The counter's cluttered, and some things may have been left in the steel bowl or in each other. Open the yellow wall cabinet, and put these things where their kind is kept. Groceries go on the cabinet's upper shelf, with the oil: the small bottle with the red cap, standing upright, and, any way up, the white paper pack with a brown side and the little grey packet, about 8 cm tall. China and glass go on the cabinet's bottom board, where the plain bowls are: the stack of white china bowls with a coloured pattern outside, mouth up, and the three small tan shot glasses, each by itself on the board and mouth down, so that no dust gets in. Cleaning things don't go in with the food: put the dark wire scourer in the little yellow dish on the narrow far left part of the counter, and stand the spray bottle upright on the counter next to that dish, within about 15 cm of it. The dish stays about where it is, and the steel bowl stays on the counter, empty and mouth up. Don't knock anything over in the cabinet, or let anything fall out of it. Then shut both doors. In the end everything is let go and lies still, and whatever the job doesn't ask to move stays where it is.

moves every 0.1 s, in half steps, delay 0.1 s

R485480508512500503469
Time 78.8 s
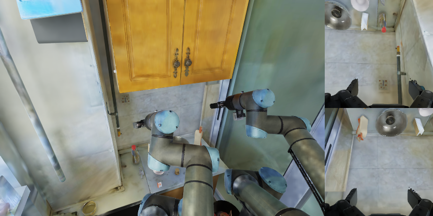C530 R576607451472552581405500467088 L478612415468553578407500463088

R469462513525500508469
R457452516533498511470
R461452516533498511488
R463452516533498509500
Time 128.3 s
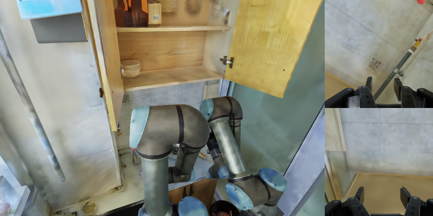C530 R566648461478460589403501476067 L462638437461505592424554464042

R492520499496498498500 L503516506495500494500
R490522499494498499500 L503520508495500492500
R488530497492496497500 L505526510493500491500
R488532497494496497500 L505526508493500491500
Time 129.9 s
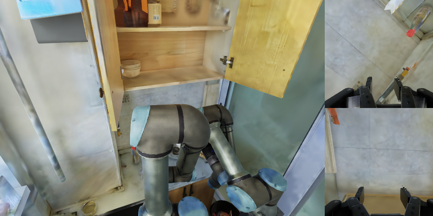C530 R558668460468475592405504468067 L465656442463529588437562453042

R494522499496498498500 L504518504495500492500
R492524499494496499500 L506522503495498492500
R488530497494496497500 L510528503493500491500
R488532499494496497500 L510528503493498491500
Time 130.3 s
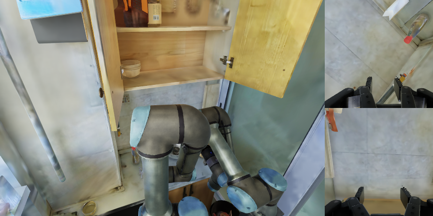C530 R556672460467479592406504467067 L466660443464534587440563451042

R488532497494496497500 L508528503491498491500
R488532497492496497500 L509528505491498491500
R490532497494496497500 L508528503493500491500
R492522499 L508518503495500494500
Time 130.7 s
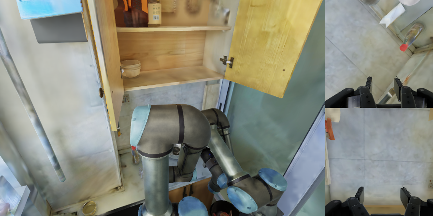C530 R554678459464483592407505464067 L468665443466540585445564447042

R494520499496498498500 L508518501495500494500
R492522499494498497500 L508522501493498493500
R490532497494496497500 L510528501493498491500
R488532497494496497500 L512530503493498491500
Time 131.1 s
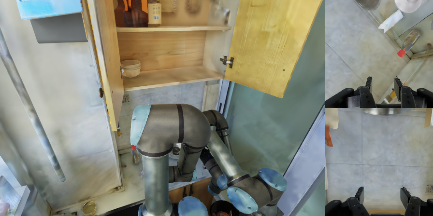C530 R553682459462487592407505462067 L469669444467545583448565444042

R490532497494496497500 L512528503493498491500
R488532497494498497500 L512530501491498491500
R490532497494496497500 L510528501491498491500
R492522499 L508518501495500494500
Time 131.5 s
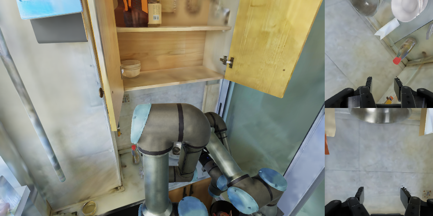C530 R551688458460491591408505460067 L471675444469551580453565440042

R494522499496498496500 L508518503495500494500
R492524497496498496500 L510522501495498492500
R489532495494496497500 L512530501491498491500
R490532497494496497500 L514530501491498491500
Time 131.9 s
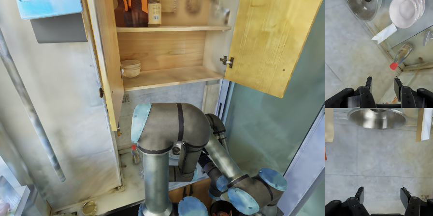C530 R549692458458495591409506458067 L472678444470555578456565438042

R490532497492496497500 L514530501491498491500
R490532497494496497500 L514528501493498491500
R487532495494496497500 L512528501493498491500
R492522497 L508518501495500494500
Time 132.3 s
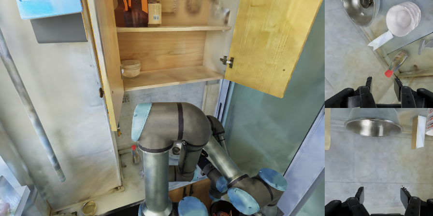C530 R547698457456500590411506456067 L475684444473561575461564434042

R492522497496498498500 L508520501495498494500
R494526497494498499500 L510522501493498495500
R490532497492496497500 L514530501491496491500
R489532495492496497500 L514528501491498491500
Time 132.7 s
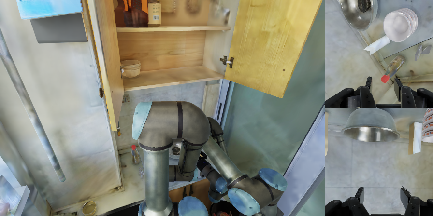C530 R546703457454503589411506454067 L476688444474565572465563431042

R489532495494496497500 L514528501493498491500
R491532495494496497500 L512528501493498493500
R489532495494496497500 L512528499493498491500
R494522497 L510518499493498495500
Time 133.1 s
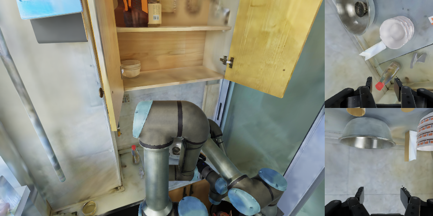C530 R544708456452508587413505452067 L479693444477569568469561427042

R494522497496498498500 L510518499493498495500
R494524497496496496500 L510520501493498495500
R489532495494496497500 L512528501493498491500
R491532495494496497500 L514528501493498491500
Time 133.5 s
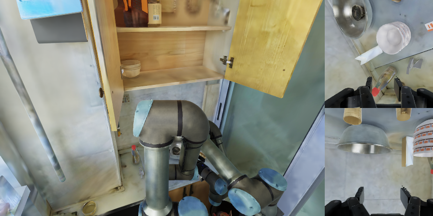C530 R542713455451512586414505450067 L480697444479573565473559424042

R491532495492496497500 L512528499493496491500
R491534495492496497500 L512528499491496491500
R492532497494496497500 L514528501491496491500
R494522497 L510518501493498495500
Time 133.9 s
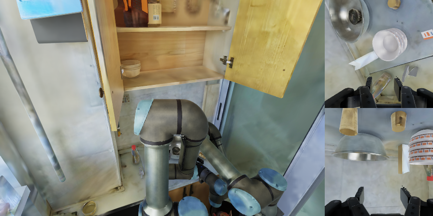C530 R541719454449517584415505447067 L483702444482578561478557421042

R494522497496496496500 L510518501495498494500
R496526496494496497500 L510522499493498495500
R493534495492496497500 L512528499491498493500
R493532495494496497500 L512528499491498493500
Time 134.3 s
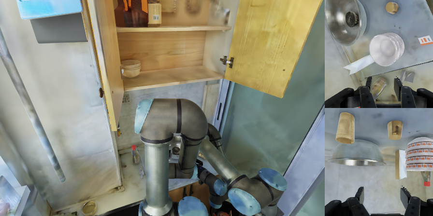C530 R539723453447521582416504445067 L484706444484581557482554418042

R493532493494496497500 L512528501493498491500
R493532493494494497500 L512528501493496491500
R493534495494496497500 L512526499491496491500
R496522498 L508518499493498495500
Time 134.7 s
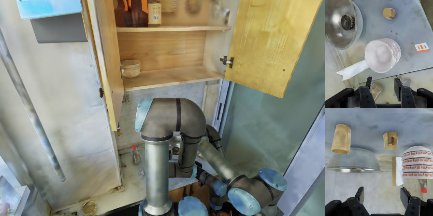C530 R538729452445525580418504443067 L487711444488584553486551415042

R496522496496498498500 L508518501493498495500
R496526496494496499500 L508522501493496495500
R493534495492494499500 L510528501491496491500
R494532497494496497500 L510528499493496491500
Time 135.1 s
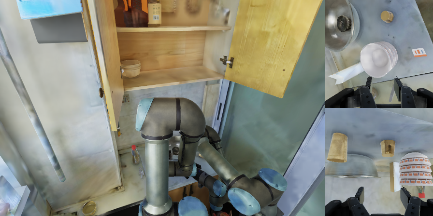C530 R537734451444528578420503441067 L488715444490587549490548413042

R496530496494496497500 L510526499493498493500
R496528496496496496500 L510524499493496495500
R496526496496496498500 L508520501493498495500
R496522496496496498500 L508518501493498493500
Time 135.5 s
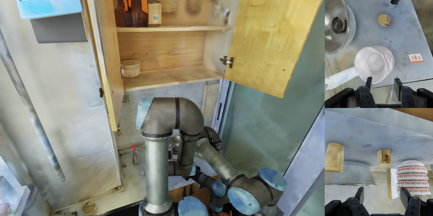C530 R536739451442532575421502438067 L490720444494589544494544410042

R498520498 L504518502495498494500
R498518502 L504518502496498496500
R498516502498498498500 L502516502
R496514502 L502514502498500496500
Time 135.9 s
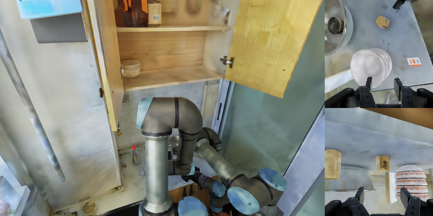C530 R535743451441534573422501437067 L491723444496591542496541409042

R498512500 L502514502498498496500
R498512502 L502512502
R498510502498500500500 L502510502496498498500
R498510502 L502508502
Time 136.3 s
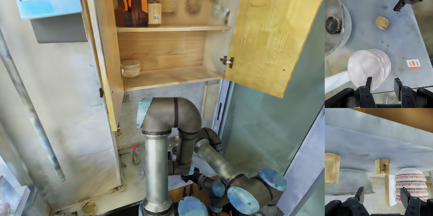C530 R535745451441535573423501436067 L491725445497592540498540408042

R498508500498498500500 L502508502
R498506500 L502508500
R498508500 L502508500500500498500
R498508502 L502506500
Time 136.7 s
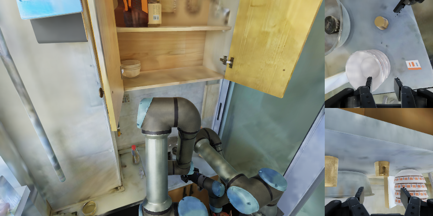C530 R535746451440535572423501436067 L491727445498592539499539408042

R498508502498500498500 L500506500
R500506500 L500504502498500498500
R500504500 L500504502
R498502500 L502504500
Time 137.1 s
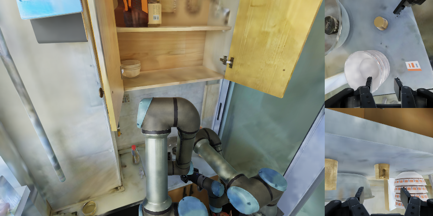C530 R534747451440537571423500436067 L491728445499592538499538408042

R498504500 L502504500
R498506500498498500500 L502506500498498500500
R500506502 L502506500
R500506502 L500506502
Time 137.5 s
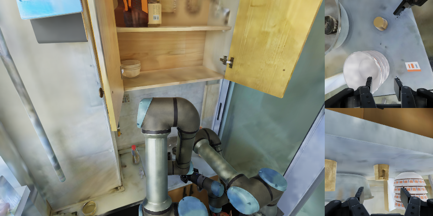C530 R534748451440537571424500435067 L492729445499593538500538407042

R500506500 L500506502500500498500
R500506500 L500504502
hold
hold
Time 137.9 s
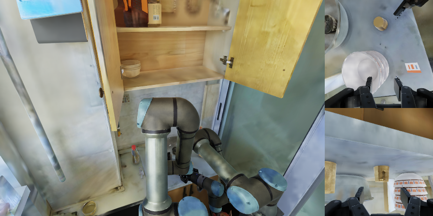C530 R534749451440537571424500435067 L492730445499593537501537407042

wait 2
R493508507 L500508504
R487514515 L501518506
R484518518 L501522510
R484516520 L503522510
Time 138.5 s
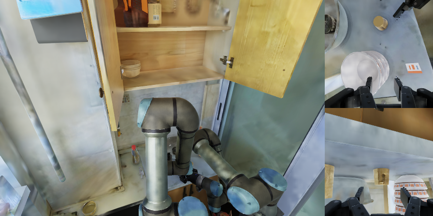C530 R533751453440537570424500435067 L492732446499593537501537407042

R482516520 L503520510
R482514520 L503520510
R482514520 L501520510
R482516520 L501522510
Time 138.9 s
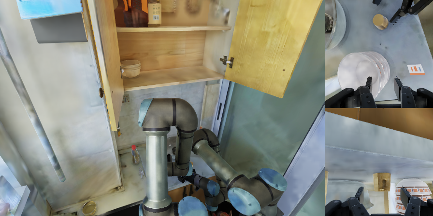C530 R530754456440537570424500435067 L492736448499593537501537407042

R482516520 L501522510
R482514520 L503522510
R482514520 L503522510
R484514520 L503522510
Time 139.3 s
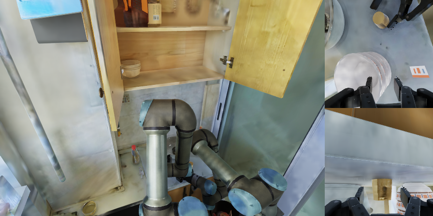C530 R526758460440537570424500435067 L492740449499593537501537407042

R489508511500500500460 L501512506500500500460
R496502504500500500460 L500504504500500500460
R500498500500500500460 L500498500500500500460
R500498502500500500460 L500500500500500500476
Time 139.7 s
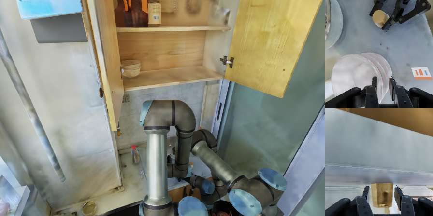C530 R525760461440538570424500435042 L492742450499593537501537407022

R500498502500500500463 L500500500500500500481
R500498502500500500463 L500500500500500500481
R500498502500500500463 L500500500500500500481
hold
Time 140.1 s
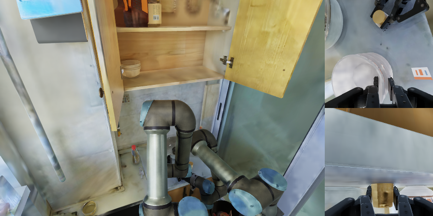C530 R525760461440538570424500435038 L492742450499593537501537407019

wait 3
R500482500 L500482500
R500464500 L500466500
R500444500 L500442502
R500436500 L500434502
R500420500 L500414502
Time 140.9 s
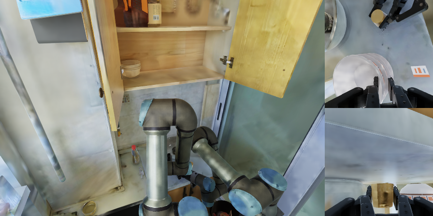C530 R525752461440538570424500435038 L492735450499593537501537407019

R498408500 L500404502
R498436500 L500432504
R500474500 L500470502
hold
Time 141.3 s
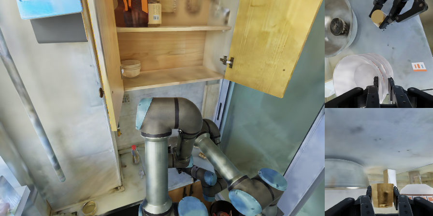C530 R525739462440538570424500435038 L492722450499593537501537407019

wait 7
R500454502 L502452500
R503408506498502498490 L504404496498496500490
R505374510 L505368493
R509376511496502498490 L507372489498494500490
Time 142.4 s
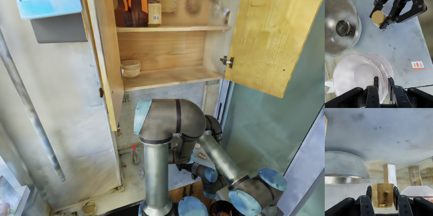C530 R525729462440539570424500435038 L493711450499593536502536407019

R511376511496502500490 L509372489498494500490
R511374511 L509370487498494500490
R511374509498504500490 L511370487500494500490
R513376509 L511372485
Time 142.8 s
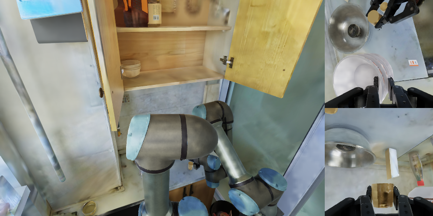C530 R527707464441540570423498436038 L494687447498594535505535407019

R513376507500506502490 L511372485500494500490
R513376507 L508372483500494500490
R509374505502508502490 L510370481500494500490
R509374505502508502490 L512372481500494500490
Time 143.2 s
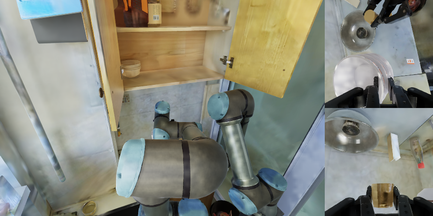C530 R529684465443540572421498439038 L496664444496594535509535407019

R506376501504508502490 L512372481500494502490
R506376501504508502490 L510372481500494502490
R506374499504508502490 L510372479500494500490
R506372499504508502490 L512372479
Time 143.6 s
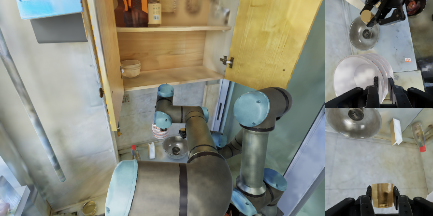C530 R531662466447539576418498443038 L498640440494594535512535407019

R506374497504508502490 L512374479500494500490
R506374497504508502490 L512372479
R508374497504508502490 L510372479500494500490
R510374497504508502490 L512372479500494500490
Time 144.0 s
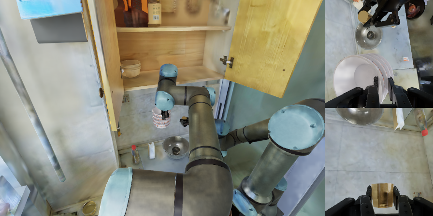C530 R532639466451536579415499448038 L500616436494594535515535408019

R508376497502508500490 L510374479500492500490
R508376495502508500490 L510374481500494500490
R510374495502508500490 L508374483500494500490
R510374495502508502490 L511374487500494500490
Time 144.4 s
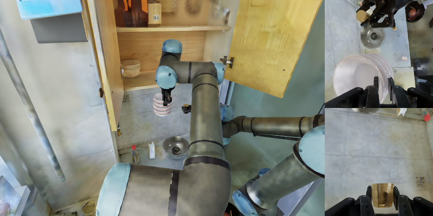C530 R533616466455535582412500452038 L502593432492593535519536408019

R510374497500508502490 L507374493500494500490
R510376497500508500490 L506372499500494500490
R510376503500508500490 L499376514500494500490
R509378507500508500490 L499382528500492500490
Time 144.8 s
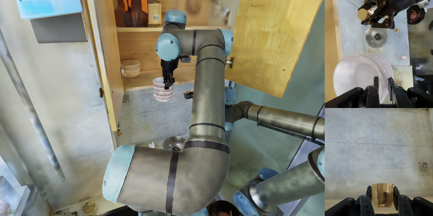C530 R535593466459535584410500457038 L503569431491593535522536409019

R504388518500508500490 L491406551502492502490
R501398526500508500490 L486424566502492502490
R497438526 L484460560
R496468520 L486480544
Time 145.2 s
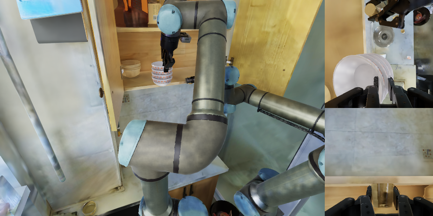C530 R536573469464535586408500461038 L501552440489593536526537411019

R496492517498502498490 L491498531498498500490
R496490517 L491496531
R496490517 L491498533498496500490
R496490517 L491498531
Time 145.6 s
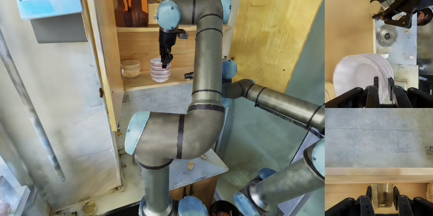C530 R535570473465536586407500462038 L500550446489593535528537411019

R496488517500502500490 L491496533
R497492514 L492498525500498500490
R495496515 L493502527
R494500519498502500490 L491506527
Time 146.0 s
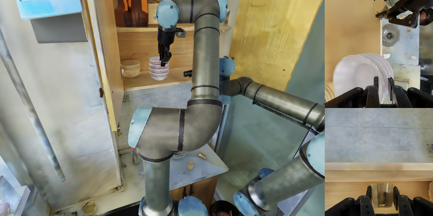C530 R534569476466536587407500463038 L498549452488593535529537412019

R492500523 L489506533498498500490
R494502523 L489506531
R494504523 L491508531
R494502523 L489508531498498500490
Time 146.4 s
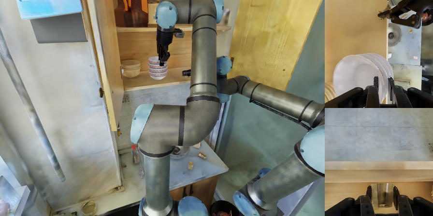C530 R533569480466537587407500464038 L496550457488593534530536412019

R492500523500502498490 L489506531
R494500519 L491506527
R494502517 L492508523
R494504517 L492506523
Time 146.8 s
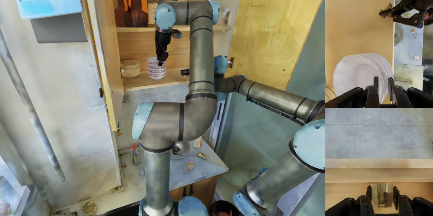C530 R532569484467537587406500465038 L495551462487593533531536412019

R494502519 L492506521
R494502517 L492504519
R495502515 L494504517
R495502513 L494504517
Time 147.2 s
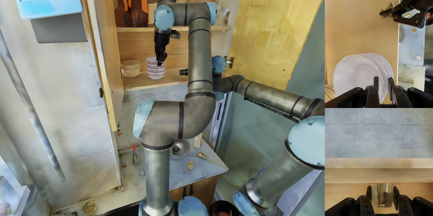C530 R531570487467537587406500465038 L493552466487593533531536412019

R497502510 L495504515
R495502511 L495504515
R497502508 L495502513
R499500506 L497502508
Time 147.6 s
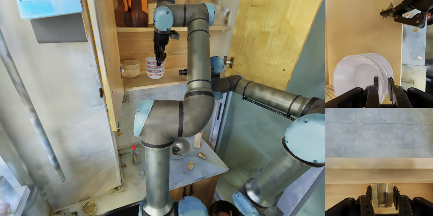C530 R530571489467537587406500465038 L493553468487593533531536412019

R500502502 L498504504
R498504502 L498508502
R498506502 L498508502
R498508502 L498506502
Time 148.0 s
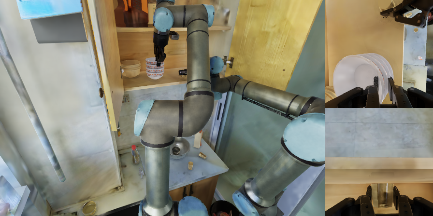C530 R530571490467537587406500465038 L492553469487593533531535412019

R500508502 L500506502
R500506500 L498506502
R500506500 L498506502
R498506500 L498504502
